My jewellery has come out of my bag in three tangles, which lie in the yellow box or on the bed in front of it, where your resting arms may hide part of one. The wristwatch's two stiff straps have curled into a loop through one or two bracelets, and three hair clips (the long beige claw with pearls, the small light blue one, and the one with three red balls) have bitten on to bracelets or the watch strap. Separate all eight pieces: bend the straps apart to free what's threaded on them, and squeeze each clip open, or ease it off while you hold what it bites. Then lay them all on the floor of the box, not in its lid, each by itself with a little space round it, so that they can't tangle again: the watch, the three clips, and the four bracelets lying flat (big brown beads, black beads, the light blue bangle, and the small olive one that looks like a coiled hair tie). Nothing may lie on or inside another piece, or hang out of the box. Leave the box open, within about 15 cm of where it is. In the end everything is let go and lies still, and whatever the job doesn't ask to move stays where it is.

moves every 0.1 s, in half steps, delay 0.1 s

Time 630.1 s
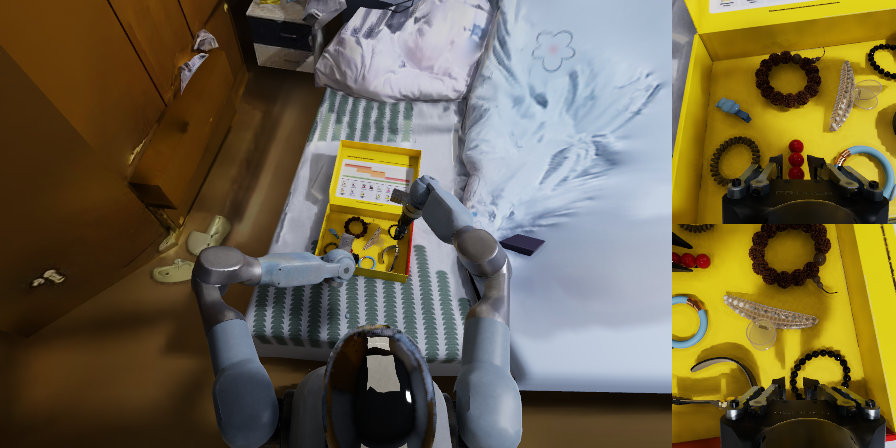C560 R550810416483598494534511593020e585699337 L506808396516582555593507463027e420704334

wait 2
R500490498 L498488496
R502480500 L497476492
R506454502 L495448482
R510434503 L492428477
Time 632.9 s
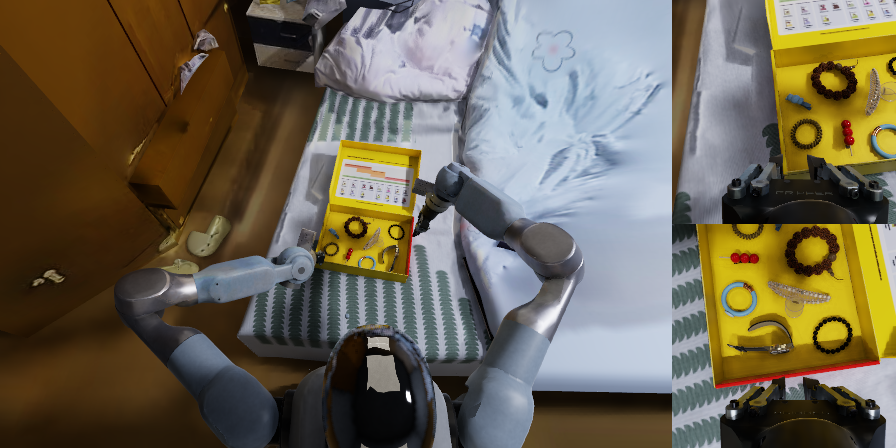C560 R562780403483598494534512593020e608672326 L478780384516582555593507463027e389689313

hold
hold
hold
hold
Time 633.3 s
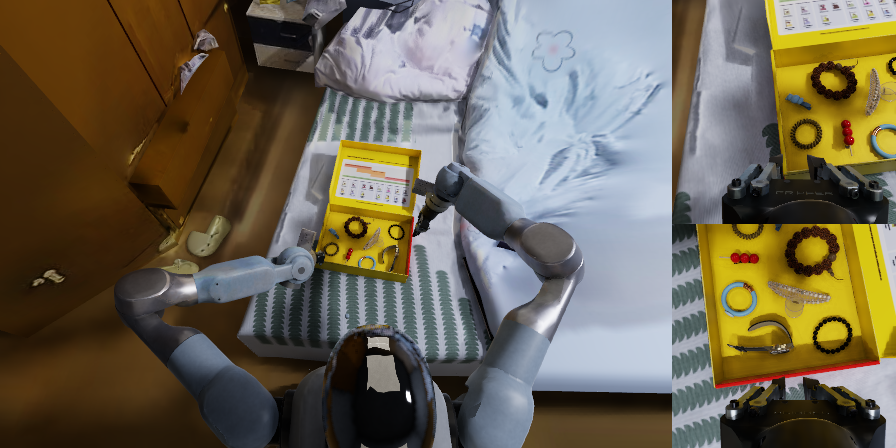C560 R562780403483598494534512593020e608672326 L478780384516582555593507463028e389689313

done
